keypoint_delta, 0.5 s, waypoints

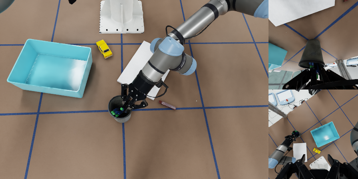R -188 341 433, 0 100 0, -85 0 53, 87. L -8 678 220, -51 70 -50, 70 0 -71, 10. Camera 802, 4 91 41, 100 -5 0

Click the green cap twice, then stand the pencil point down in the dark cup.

R500500500504500498496500503 L501495501511501489490501511
